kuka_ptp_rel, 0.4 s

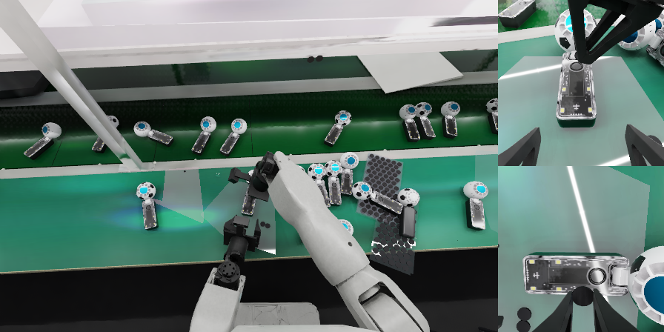R joints -12 -2 30 80 61 -40 78, 506 54 65, 2 28 -96, 97 -22 -4, 17. L joints -27 4 -14 -97 -3 4 -1, 419 80 44, 88 -23 -41, -25 -97 1, 71. Torso joints -157. Base. Head 0 60. Camera 162 59 855, 50 1 -87, -1 -100 -2

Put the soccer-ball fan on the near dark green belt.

R: PTP_REL {A1 -0.04, A2 1.47, A3 -1.23, A4 -1.91, A5 1.00, A6 1.16, A7 -0.97}
R: GRIP(14.9)
L: PTP_REL {A1 0.15, A2 0.27, A3 -0.03, A4 0.01, A5 0.58, A6 -0.01, A7 -0.63}
L: GRIP(69.9)
